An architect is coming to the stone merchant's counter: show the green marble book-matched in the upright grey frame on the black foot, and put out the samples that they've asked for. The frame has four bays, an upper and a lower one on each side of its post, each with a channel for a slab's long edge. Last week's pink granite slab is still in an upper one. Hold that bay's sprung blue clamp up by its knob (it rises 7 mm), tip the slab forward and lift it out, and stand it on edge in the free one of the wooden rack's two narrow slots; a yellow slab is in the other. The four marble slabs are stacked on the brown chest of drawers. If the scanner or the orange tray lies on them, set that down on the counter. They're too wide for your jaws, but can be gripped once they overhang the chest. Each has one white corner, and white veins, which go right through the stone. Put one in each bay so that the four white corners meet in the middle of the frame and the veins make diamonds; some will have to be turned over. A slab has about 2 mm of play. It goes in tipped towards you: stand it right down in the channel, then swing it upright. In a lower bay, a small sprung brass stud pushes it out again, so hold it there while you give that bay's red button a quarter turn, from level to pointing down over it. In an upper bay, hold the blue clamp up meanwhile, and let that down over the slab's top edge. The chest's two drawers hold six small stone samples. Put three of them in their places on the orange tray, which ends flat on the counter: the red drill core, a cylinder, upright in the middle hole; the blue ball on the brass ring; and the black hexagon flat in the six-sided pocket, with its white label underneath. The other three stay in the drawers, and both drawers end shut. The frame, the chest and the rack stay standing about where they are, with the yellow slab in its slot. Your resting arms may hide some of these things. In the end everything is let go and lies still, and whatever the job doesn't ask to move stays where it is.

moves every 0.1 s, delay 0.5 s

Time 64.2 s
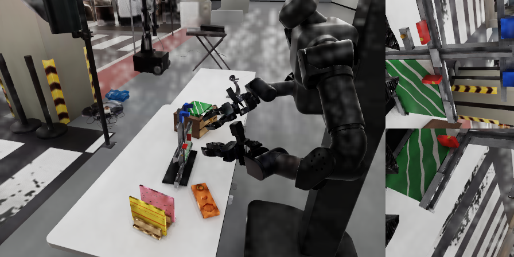C530 R513659542412547495481474595049e647614574 L513659488426530561563500577031e593601382

R511490544491530495500 L511491492
R508490538491527496500 L506495496
R506491533492524497500e474508505 L504500499
R505494527495517497500 L502501500
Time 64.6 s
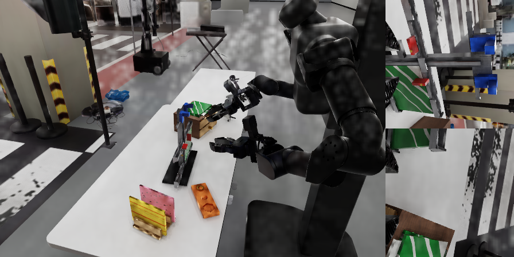C530 R519656558421556525523489597050e650617555 L520646477425526561563500577031e592587371

R502495521497512498500 L502501500
R501498511499506499500e493502506 L502501500
R499500505e499500506 L502501500
R500501502
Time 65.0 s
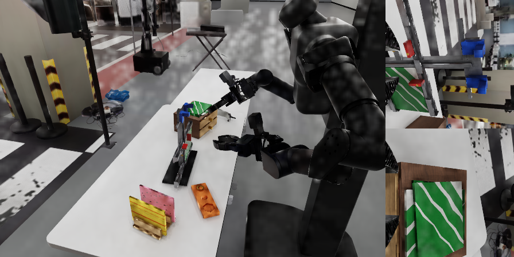C530 R524653573440566545559499580050e642620543 L523642474425526561563500577031e591581368

hold
hold
hold
hold
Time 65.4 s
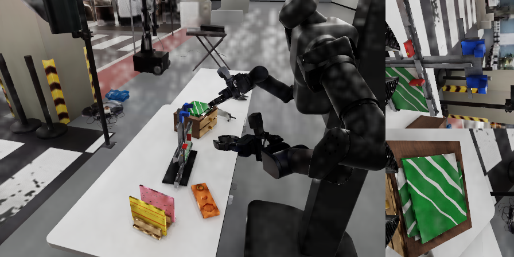C530 R525651579449570551570500571050e636622546 L523642474425526561563500577031e591581368

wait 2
R491502507499498499500
R483503514497496497500
R470504528496494495500e460503538
R460504537496492494500e450498553
R455504545497492494500
R454504542496491493500
R456505539495491493500e449474556
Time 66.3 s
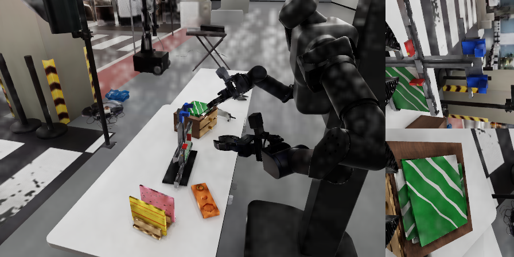C530 R523652580449571548568500573050e633622549 L523642474425526561563500577031e591581368

R457503537495492494500e455466557
R464507531498495495500
R468509522499497497500
R479514512
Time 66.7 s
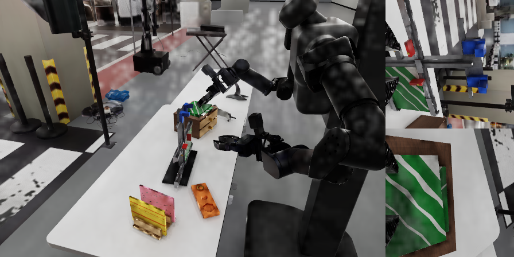C530 R507656593451579536558499581050e614620566 L523642474425526561564500577031e591581368

R489516507
R500514499
R506507496
R511503497500504500500
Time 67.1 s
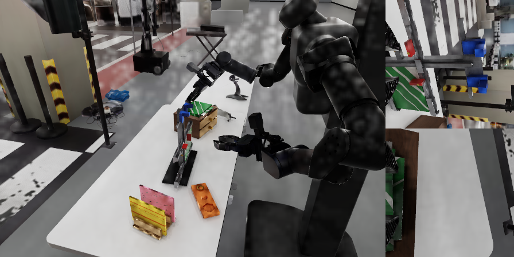C530 R491658606453584527550500586050e597611583 L523642474425526561564500577031e591581368

R513502499500510500500
R517503497499514500500
R520503495499516500500e513514482
R520503494499516500500e514513483
